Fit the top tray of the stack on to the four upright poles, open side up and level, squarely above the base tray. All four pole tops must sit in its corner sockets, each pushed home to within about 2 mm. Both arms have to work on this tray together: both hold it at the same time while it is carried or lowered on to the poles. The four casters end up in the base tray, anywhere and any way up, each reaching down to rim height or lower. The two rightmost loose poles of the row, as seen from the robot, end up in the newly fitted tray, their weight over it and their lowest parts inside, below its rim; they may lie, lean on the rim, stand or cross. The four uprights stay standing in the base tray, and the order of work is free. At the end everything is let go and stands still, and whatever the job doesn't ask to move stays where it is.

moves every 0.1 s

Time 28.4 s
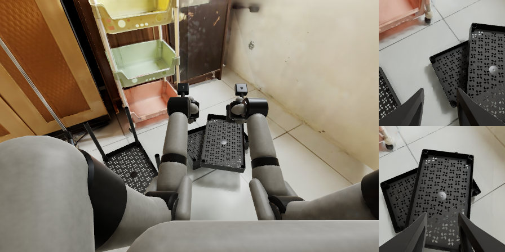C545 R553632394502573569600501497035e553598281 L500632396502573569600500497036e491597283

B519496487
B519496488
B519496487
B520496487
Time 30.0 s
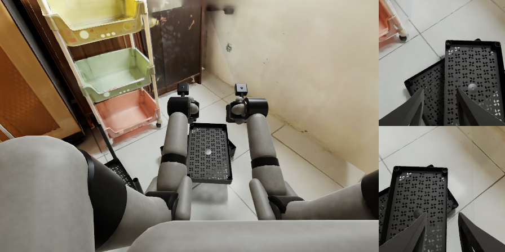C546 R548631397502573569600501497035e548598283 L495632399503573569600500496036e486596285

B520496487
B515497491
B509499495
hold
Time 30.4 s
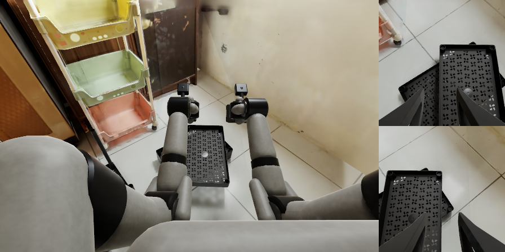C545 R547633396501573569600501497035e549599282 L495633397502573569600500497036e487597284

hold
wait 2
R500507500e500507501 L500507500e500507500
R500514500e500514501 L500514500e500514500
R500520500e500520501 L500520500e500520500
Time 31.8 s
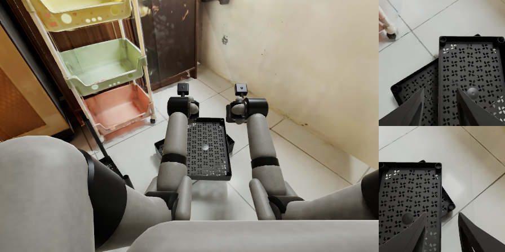C546 R547636393501573569600501498035e549602280 L494636394502573569600500498036e487600281

R500523500e500522501 L500523500e500523500
R500523500e500522500 L500523500e500523500
R500523500e500522500 L500522500e500522500
R500523500e500522500 L500523500e500523500
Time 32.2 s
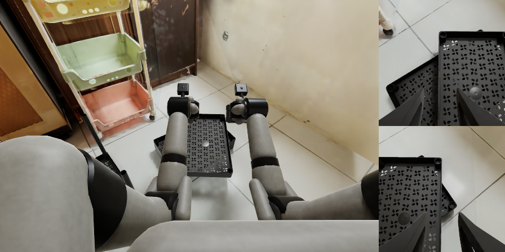C546 R550635396502573569600500497035e552601283 L498635398502573569600500497036e489600284

R500522500e500522501 L500523500e500523500
R500516500e500516501 L500517500e500517500
R500510500e500510501 L500510500e500511500
R500505501e500506501 L500505500e500506500
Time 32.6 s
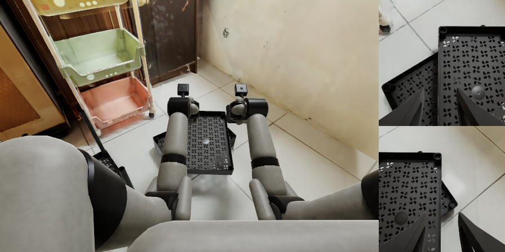C546 R546632395502573568600500497035e547598282 L493633397502573568600500497036e485597284

R500504500e500505501 L500504500e500506500
R500504501e500506501 L500506500e500507500
R501504501e500507501 L500505500e500508500
R500504501e500507501 L499505500e500507500
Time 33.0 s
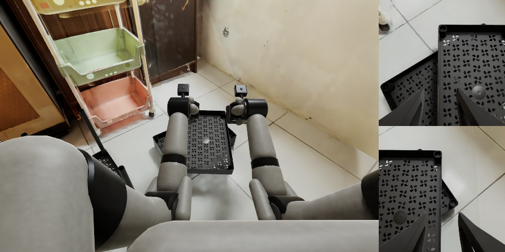C546 R546633395502573568600500497035e547598282 L493633396502573568600500497036e485597284

R500503501e500505500 L499504501e500506500
R500502501e500505501 L500504500e500506500
R500503501e500506501 L500504500e500506500
R500503501e500507501 L500505500e500507500
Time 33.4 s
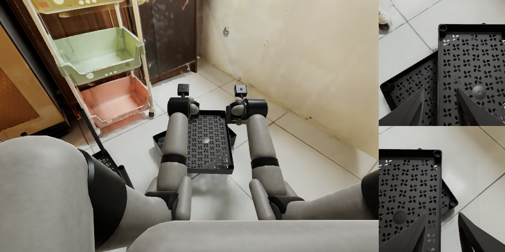C546 R546633395502573568600500497035e547598282 L493633396502573568600500497036e485597283

R500504501e500507500 L499505500e500507500
R500503501e500506500 L499504501e500506500
R500502501e500506501 L499504500e500506500
R500503501e500507501 L500504500e500507500
R500503501e500508501 L500505500e500508500
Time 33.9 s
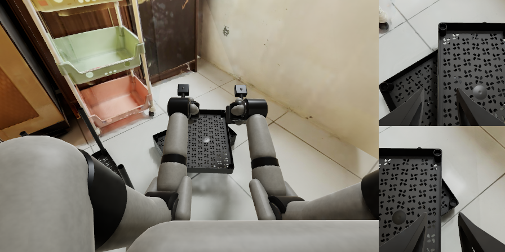C545 R549631391501573568600500498035e551597278 L497631393502573568600500497036e489595280

R500504501e500507501 L500506501e500508500
R500503501e500505501 L499504501e500506500
Re500504501 Le500505500
Re500504501 Le500504500
Re500504501 Le500504500
Re500504501 Le500504500
Re500504501 Le500504500
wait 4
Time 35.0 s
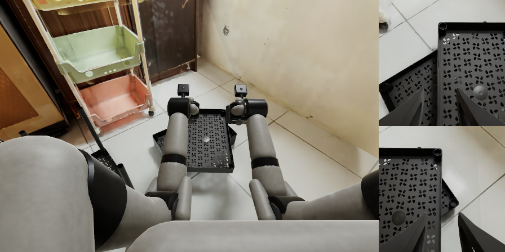C545 R549631391501573568600500498035e551597278 L497631393502573568600500497036e489595280

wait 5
R500514501 L500514500
R499526501 L499526501
R498543499 L498542500
R496551499 L497548501
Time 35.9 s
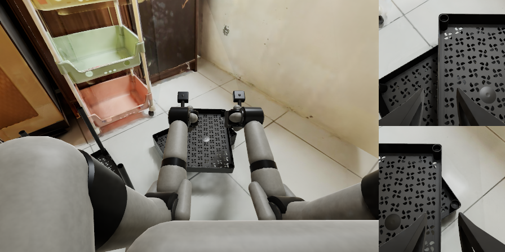C545 R549641393502572569600500497035e551597278 L496643394502573568600500497036e488595280

R497545497e488500501 L498540500
R495532498498500500500e487499502 L500526501500501500500
R493514501 L501507505e506499503
R494503502 L500498506e506499503
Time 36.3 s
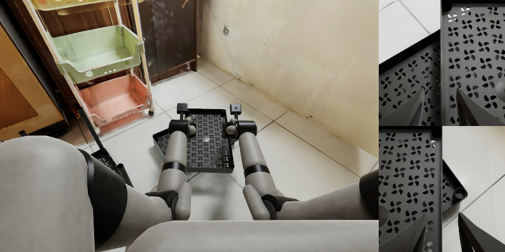C545 R549654391502574567600500497035e548597278 L495654393502574567600501496036e489595280

R498497503 L503496504
R499498502 L503497502
R498499502 L502497502
R498499502 L502498501
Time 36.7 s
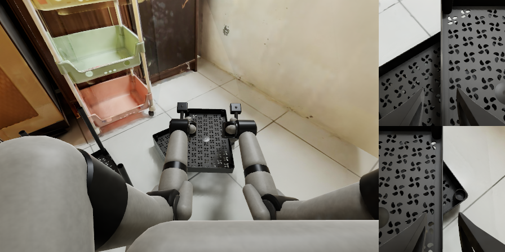C545 R549653391502574567600500497035e548596279 L495653393502574568600501497036e489595281

R499499502 L501499501
hold
hold
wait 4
R500511501 L501510502
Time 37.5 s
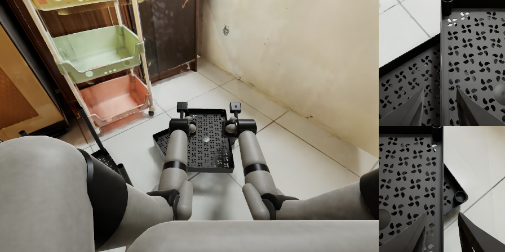C545 R548652392502574568600500497035e548596279 L495653394502573568600500497036e489595281

R500518501 L501518503
R500518499 L500518501
R499515499 L498514501
R499512501501500500500 L499511503
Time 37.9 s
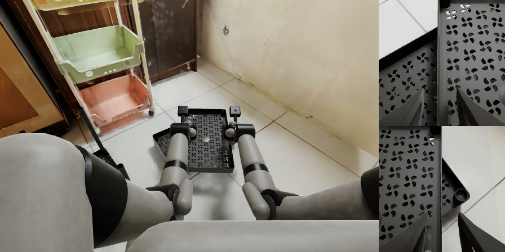C545 R549658393503573568600500496035e548595281 L496659394503573568600499496036e489593283

R499511501 L499511502
R499512499e494499503 L499510501
R499508499e493499502 L498506502
R495507500 L498506501
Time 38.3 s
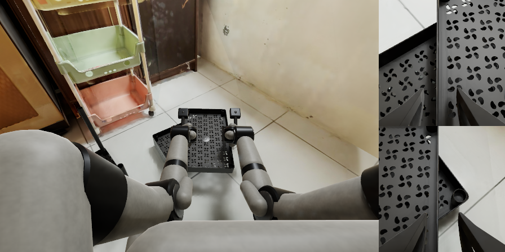C545 R549660393503572569600499496035e547594282 L496662394503573568600499496036e489591285

R495510499 L498507501
R499513498 L498509500
R500509499 L498508500
R499505500500500500464 L499504501500500501464e505498503
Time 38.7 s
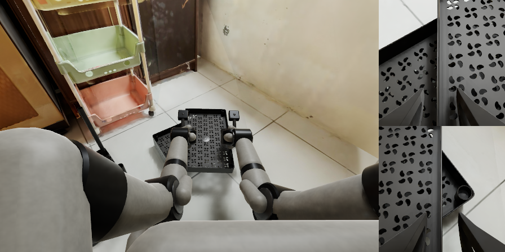C545 R549663393503573569600500496028e546593283 L496664394503573568600500496029e489590286

R499503500500500500464 L499502501500500501464e506499502
R499503499499500500479 L501502501500500500479
R500503499 L499503500
R500503499 L499503500
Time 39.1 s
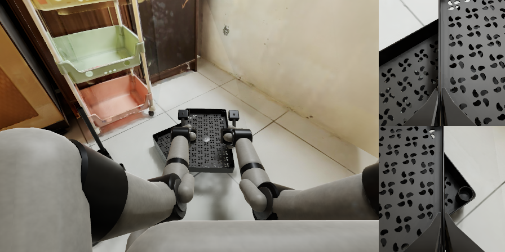C545 R548663393503573569600500496004e546593283 L496664395503573568600500496004e490590286

R500503499 L499502500
R500503499 L499502500
R500503499 L499502500
R500502499 L499502500
R500502499 L500502500
R500502499 L500502499
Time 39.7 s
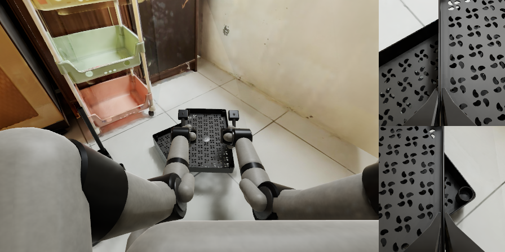C545 R548663393503573569600500496004e546593283 L496664395503573568600500496004e490590286

R500503499 L500502499
R500503499
R500502499 L500502499
R500502499 L500502499
R500502499 L500502500
R500503499
R500502500
hold
R500502499
R500494499 L499493500
R500485500 L500484500
R499478502 L500477501
R499476502 L500477501
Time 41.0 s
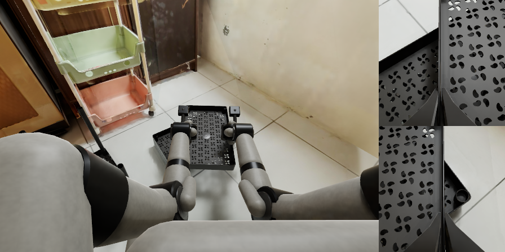C545 R549657393503574568600500495004e545594281 L496657395502573568600500496004e491592283

R499468501 L500468500
R500461500 L500461500
R500453502 L499454501
R500451502 L499451502
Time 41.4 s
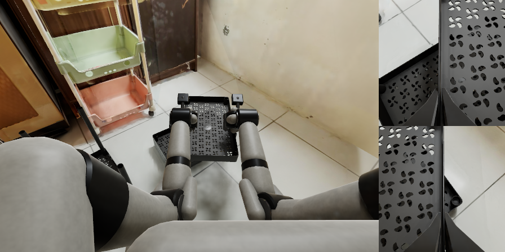C545 R549643393504574567600500495004e545596279 L496643395502574567600500496004e492594281

R499450502 L499451501
R499451502 L499451501
R498448505503498501496 L498447504
R497445508503498501496 L497445505502499500496
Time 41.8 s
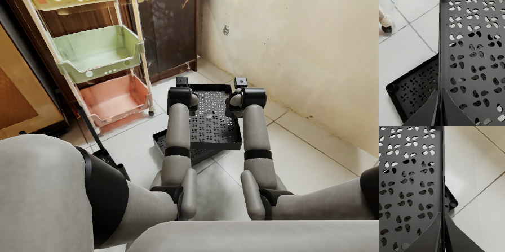C545 R548622392502574567600500496004e545593282 L496622394502574567600500497004e492592283

R492447514502495500496 L492446505502496500496
R487448519502492500496 L488448505502493500496
R482458525503489500496 L483459506502490500496
R478472528502488500496 L479473506501488500496
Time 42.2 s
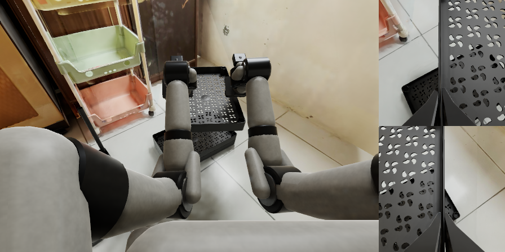C545 R543604399495574567600500507004e548585291 L491605396496573568600500506004e494587288

R479482525501489500496 L481484504500489500496
R481488522502490500496 L485489504500491500496
R484493520502491500496 L488492504501492500496
R486496517502492501496 L490495504501493500496e514492504
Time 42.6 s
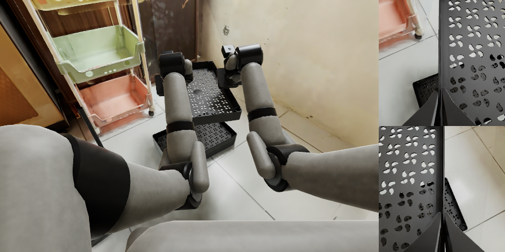C545 R535601407487574566598500520004e550577297 L484601396486574566598501520004e498583290

R490496514502494501496 L493496504501495500496e513492503
R493497512502496500496 L496497504501496500496
R496499508 L498499503
R496498508501497501496 L498498503501498500496
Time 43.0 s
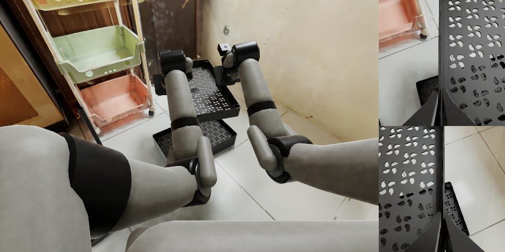C545 R533601410484574565597500524004e551574299 L482601397483574565597501524004e502581291

R494497509501497501496 L497497503502497500496
R494496509502497500496 L497497504502497500496
R494497508502497500496 L497497504
R493500508501496501496 L496499503501497500496
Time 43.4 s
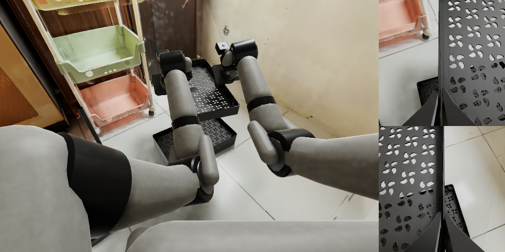C545 R531601412482574565596500528004e551571301 L480601397481574565596500527004e503580291

R494498507502497501496 L497497503
R497496505 L499495503
R498497504 L499496503
R499497504 L499497503
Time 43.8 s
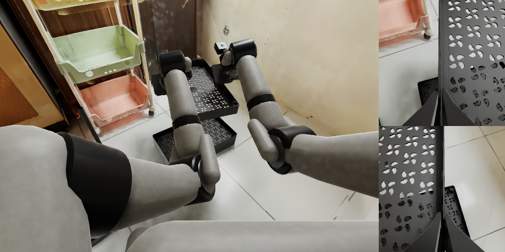C545 R530601413481574565596500529004e551570302 L480601397481574565596500529004e503580291

R498497504 L499496503
R499498502 L500497502
hold
hold
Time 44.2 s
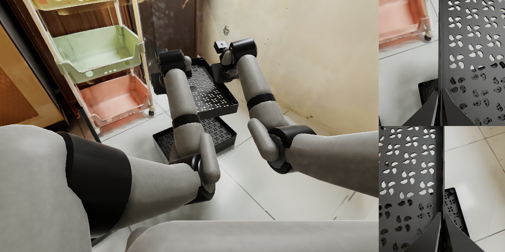C545 R530600413480573565596500529004e551570302 L480600398480573565596500529004e503580291

hold
R500502500
R500502500
R500502500
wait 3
R500502500 B498501506
B495503512
B492504516
B489505518
B488505519
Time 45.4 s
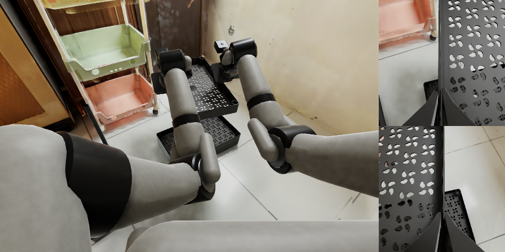C546 R527601416480573565596500530004e549571304 L477602400480573565596500529004e501581294

B487505519
B487505518
L500502500 B487505518
L500502500 B487505518
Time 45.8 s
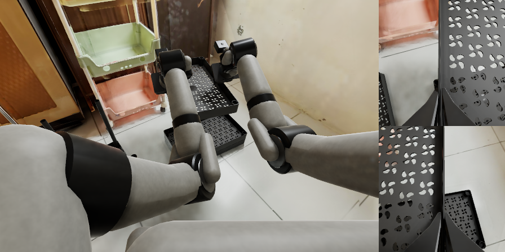C545 R526601418480573565595500530004e547571306 L476601402480573565596500530004e500581296

B487505518
B486505519
B486505518
B486505518
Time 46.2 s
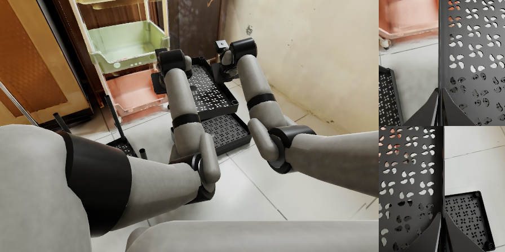C545 R528599415480573566596500529004e548569303 L478600399480573565596500529004e501579293

B487505518
B487505518
B487505519
B487505519
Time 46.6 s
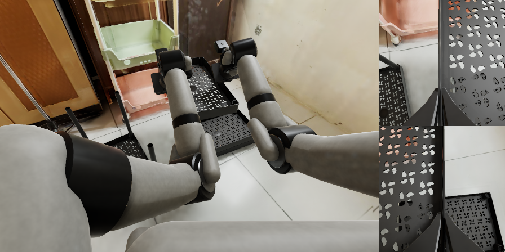C546 R526604416479573565595500530004e548574305 L476604400480573565595500530004e501584294

B487506519
B487506518
B487506518
B487505518
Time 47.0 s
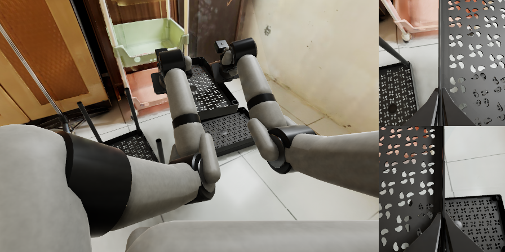C546 R529603415480573565596500529004e550573304 L479603400480573565596500529004e503583293

B487505518
B487505518
B487505518
B486505518
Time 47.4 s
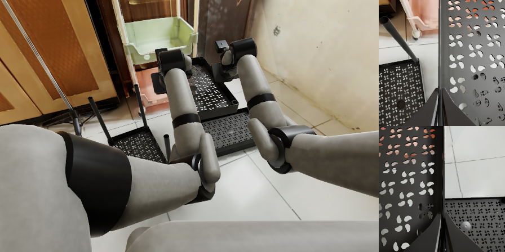C545 R525602418480573566596500529004e546572306 L475602402480573565596500529004e498582295

B486505518
B486506518
B487506519
B487506519
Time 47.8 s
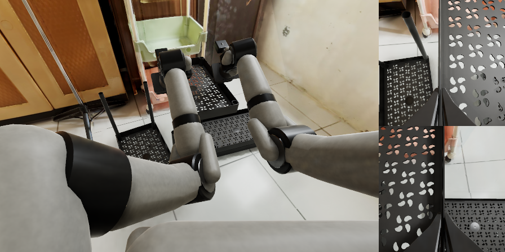C545 R531600418480573565596500529004e551570306 L480600402480573565596500529004e504580296

B487505518
B487505518
B487505518
B487506518
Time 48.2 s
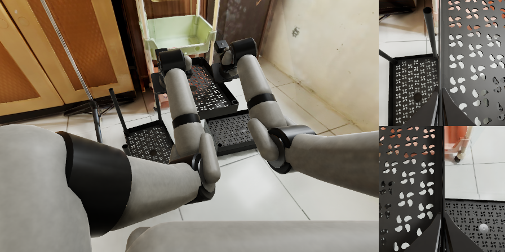C546 R526602417480573565596500529004e547572305 L476603401480573565596500529004e499582295

B487506518
B487506519
B487505519
B487505518
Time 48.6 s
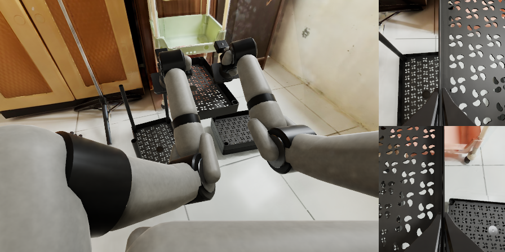C545 R525603417479573565595500531004e547573306 L475603401479573565595500530004e500583295

B487505518
B487506518
B487506518
B487506518
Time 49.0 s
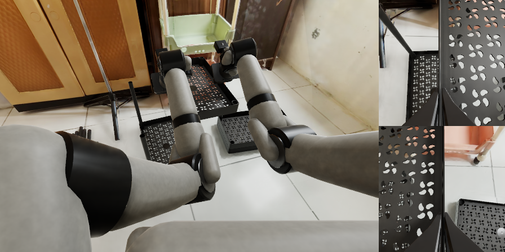C545 R528604414480573565596500529004e549574302 L477604398480573565596500529004e501583292

B490504513
B493503507
hold
hold
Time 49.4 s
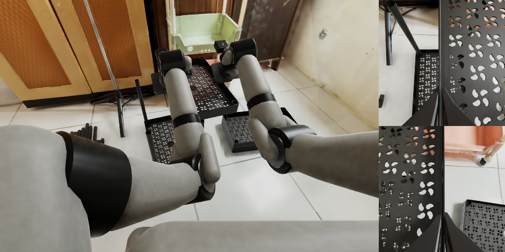C545 R526601418479573565595500530004e547571306 L476602402480573565595500530004e500581296

hold
hold
R489502498 L489502498
R478503497 L478503496
R466503495 L467504493
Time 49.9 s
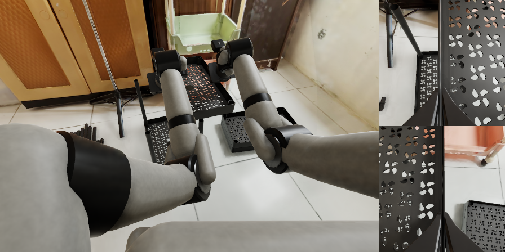C546 R519600416480572566596500528004e541570304 L468601401481572566596500528004e493582294

R461505493 L462505491
R466504494499499500496 L467505492
R469503495 L470505493498499500496
R472503495 L473504494
